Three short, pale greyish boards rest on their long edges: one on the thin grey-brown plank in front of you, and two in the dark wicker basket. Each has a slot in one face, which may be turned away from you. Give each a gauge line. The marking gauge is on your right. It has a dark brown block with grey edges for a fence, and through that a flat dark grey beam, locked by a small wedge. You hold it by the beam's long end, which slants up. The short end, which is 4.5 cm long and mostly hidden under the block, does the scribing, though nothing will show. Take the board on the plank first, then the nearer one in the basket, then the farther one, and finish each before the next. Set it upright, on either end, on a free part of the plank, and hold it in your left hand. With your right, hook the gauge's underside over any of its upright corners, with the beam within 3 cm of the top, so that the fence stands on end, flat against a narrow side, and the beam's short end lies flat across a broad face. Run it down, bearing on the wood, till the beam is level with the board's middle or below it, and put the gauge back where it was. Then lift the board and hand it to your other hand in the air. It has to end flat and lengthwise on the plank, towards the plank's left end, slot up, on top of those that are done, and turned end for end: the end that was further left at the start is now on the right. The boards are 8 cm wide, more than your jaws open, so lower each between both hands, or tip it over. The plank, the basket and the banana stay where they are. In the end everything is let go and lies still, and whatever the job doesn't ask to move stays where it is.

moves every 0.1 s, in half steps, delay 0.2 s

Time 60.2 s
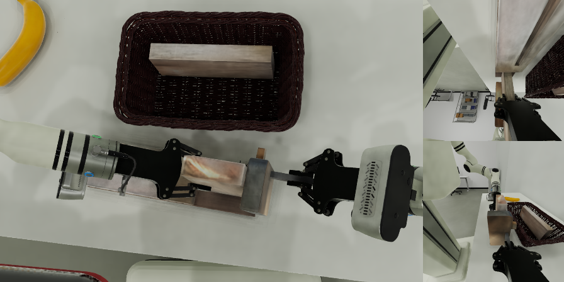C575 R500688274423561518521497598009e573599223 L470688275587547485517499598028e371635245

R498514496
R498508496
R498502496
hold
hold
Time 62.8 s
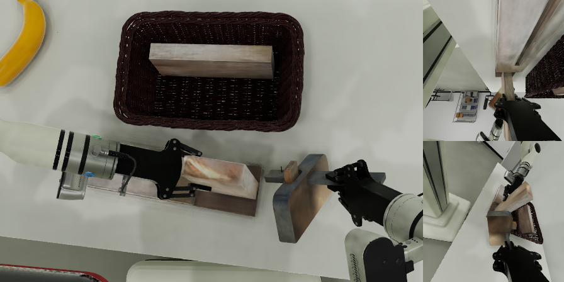C575 R515686273452577543483444581009e575583209 L471688275587547485517499598028e371635245

R530504501526492475492
R530506501528492474492
R528508499528494474492e495514473
R527504501526494475492
R527502503528492474492
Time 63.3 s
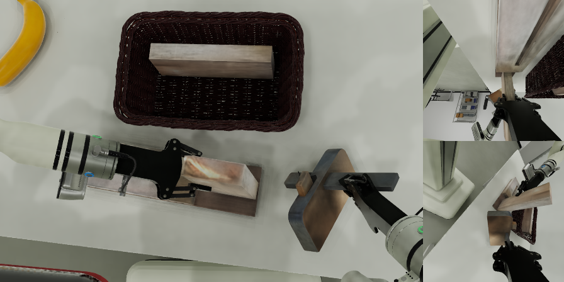C575 R520687272463575554463434566009e574584203 L471688275587547485517499598028e371635245

R528502502528492474492
R530504498529492475492e474536434
R528508496529492475492e471538437
R527512495528494474492
R520512497519496482492
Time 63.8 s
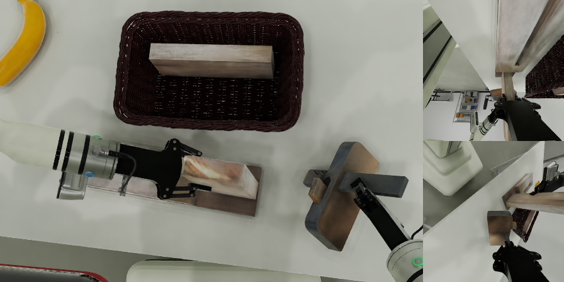C575 R524688271472567568442431544009e571590193 L471688275587547485517499598028e371635245

R514512497512500490492
R511510500511500491492
R510506501508500494492
R508506500506500497492
R509506503
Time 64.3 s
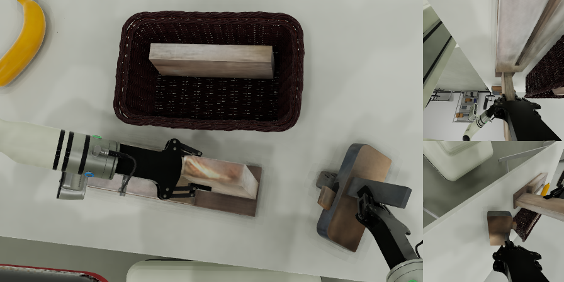C575 R527692269477561575432434533009e567597188 L471688275587547485517499598028e371635245

R506508503
R507502504
R507498504
R507498504
R507498504
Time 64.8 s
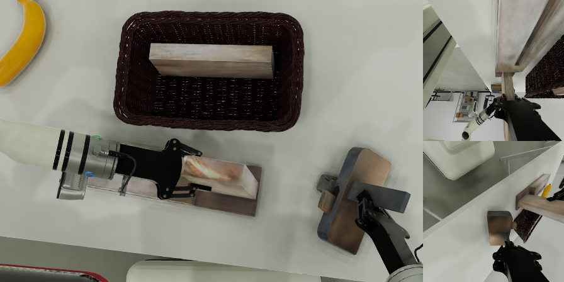C575 R527694268477561576432434532009e566599188 L471688275587547485517499598028e371635245

R507498504
R507498504
R507498504
R504498504
R503498503
R503498503
hold
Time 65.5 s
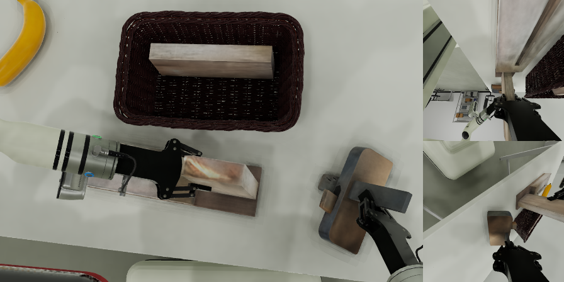C575 R527694269477560577432434532009e566599188 L471688275587547485517499598028e371635245

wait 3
R500500500501500499540
R500500500501500499540
R499500499500500500537
R498502496499500499517
R501496487
R504490482497500500500
R505478472493494502500 L500492500
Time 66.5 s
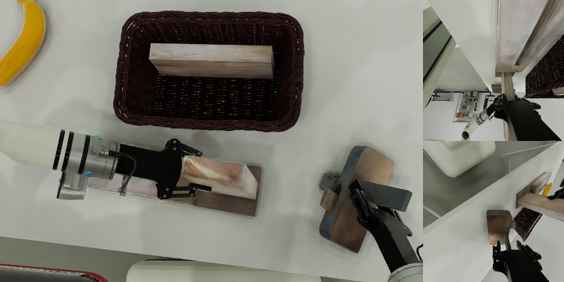C575 R528693269478560577432434531052e567597188 L471688275587547485517499598028e371634245

R505470466489490503500 L500484500
R506466464485482505500 L500474497500500503490e478486509
R505464466479478508500 L500470494499500504490e474482513
R506462473478474506500 L499464499500500508490
R504464476476472508500e512414572 L499462499500500514490
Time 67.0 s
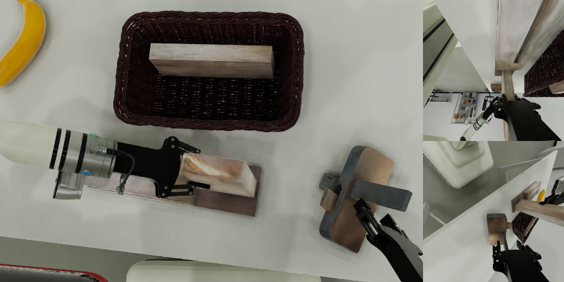C575 R528687261469566569433434534052e571585193 L470686276586549486516500599028e369633246

R502464477478470509500e502422568 L500462497502502518490
R505468474478468506500 L498464496503502523490
R497466486479474508500 L499464499505500524490
R490466499479480508500 L499466499504500525490
R476468516476492511500 L496472499502502527490
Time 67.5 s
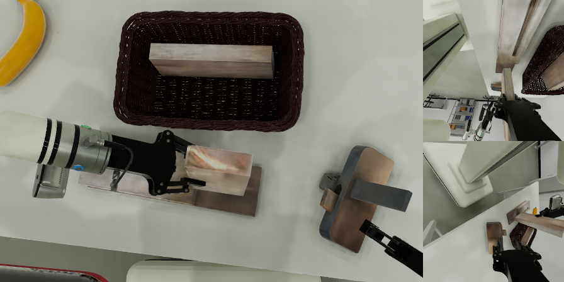C575 R528679253450575544434434536052e573565211 L470677276578561488513504599028e364625254

R468472528476500511500 L497472497504502528490
R454474540476508511500 L497472500504500528490
R450476544475512509500 L497472500505502527490e545458551
R446474548475514509500 L492478503504502528490e549460547
R449474548475514509500 L492482500502500527490
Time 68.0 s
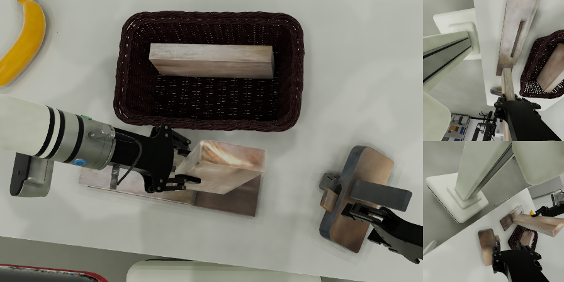C575 R521672258441577526443438554052e571558221 L469670276561578490509506599028e369614268

R446474548476514511500 L489486503501500528490
R445476547476512511500 L486488506501500528490
R446476545475514509500 L486490506501500528490
R445472544475514509500 L483494503501500528490
R445468538476514505500 L482496505501500528490
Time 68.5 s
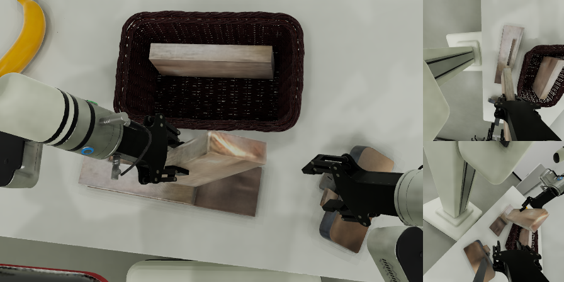C575 R507665271437576516463453580052e568556231 L465666279538592492504507600028e382602278

R446466531476514499500 L479496505501498528490
R446462526476514494500 L482496505501498525490
R445458523477514492500 L482496502499500524490
R445456520477514489500 L484498502499500521490
R444456516476514491500 L486498500500500517490
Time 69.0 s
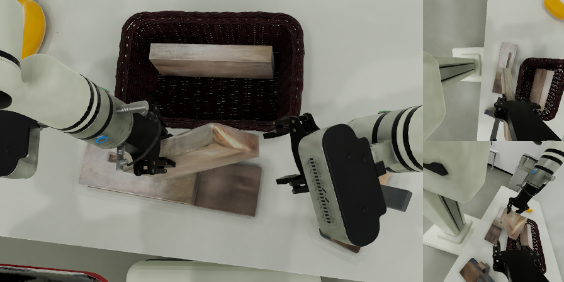C575 R495658278439579508479474594052e563554240 L460665281518598494500506600028e393594282

R445456517477512489500 L490500499499500513490
R447458519474514489500 L491500497499500510490
R445476514479510491500 L494500497499500507490
R448494509484508493500 L496500496
R466504501491504497500 L497500494
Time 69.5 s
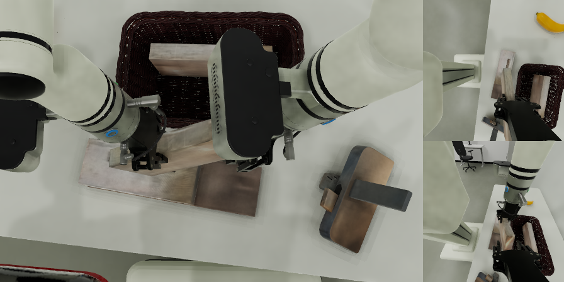C575 R482648283447585498495500600052e554548250 L458665283508600494498506600028e400590282

R476512499496500499500 L497502494
R480518501e499526521 L497502494
R479518499499500499500e502530521 L497500497
R484518499
R489514497
